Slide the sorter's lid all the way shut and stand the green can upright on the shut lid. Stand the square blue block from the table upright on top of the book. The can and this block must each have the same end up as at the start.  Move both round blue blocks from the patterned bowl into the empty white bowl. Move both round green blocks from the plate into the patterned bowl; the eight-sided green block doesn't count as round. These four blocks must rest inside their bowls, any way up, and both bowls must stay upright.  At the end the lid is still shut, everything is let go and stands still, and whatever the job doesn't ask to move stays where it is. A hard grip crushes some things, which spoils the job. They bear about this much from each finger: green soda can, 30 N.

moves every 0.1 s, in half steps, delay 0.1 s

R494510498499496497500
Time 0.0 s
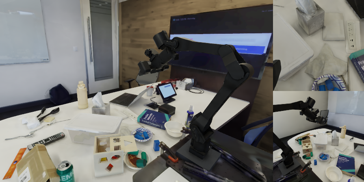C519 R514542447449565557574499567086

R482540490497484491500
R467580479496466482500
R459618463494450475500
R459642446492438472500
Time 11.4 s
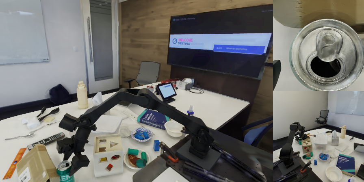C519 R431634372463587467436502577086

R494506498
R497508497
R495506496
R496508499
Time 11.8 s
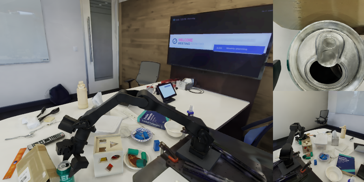C519 R430636372463587467436502577086

R494506498499502502500
R497508497
R497510497
R496508499
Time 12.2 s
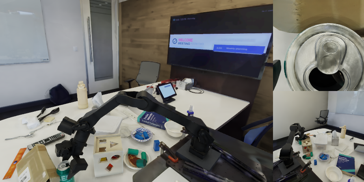C519 R430638371462586467436502577086

R494506498
R497508497
R498508499
hold
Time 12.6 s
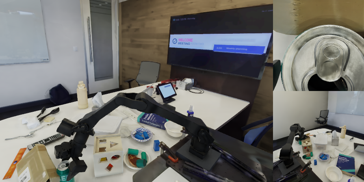C519 R429639370463587467436502577086

hold
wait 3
R500498500500500500495
R500498500500500500495
R500500500500500500492
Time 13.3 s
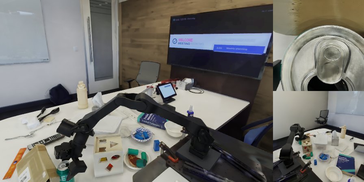C519 R429639370463587467436502577080

R500500500500500500492
R500500500500500500492
R500500500500500500492
R502502501500500500492
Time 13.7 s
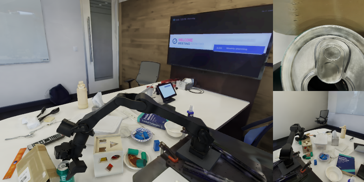C519 R429639370463587467436502577067

R500500500500500500492
R500500500498500499495
R501498498500498500492
R501500498500500500492
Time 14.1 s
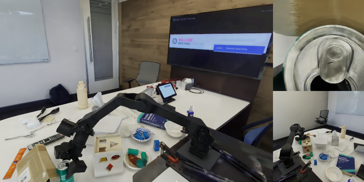C519 R429639370463586466436502577061

R502502501500500500495
R499500502500500500492
R500500500500500500495
R500500500500500500495
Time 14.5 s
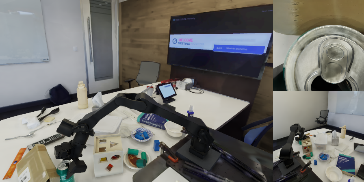C519 R429639370463587466436502577060

R501488498500500500506
R499476502
R502472501
R499468502
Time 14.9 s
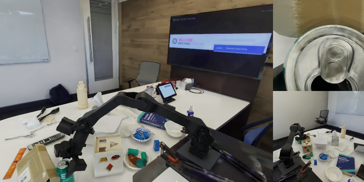C519 R429636370463586466436502577060

R500470500
R500470500
R500476500
R500474500
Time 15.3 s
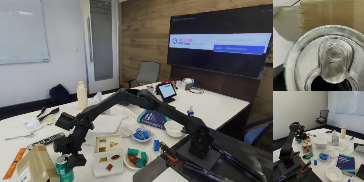C519 R429631370463586466436502577060

R500472500
R500470500
R499470502
R499468502
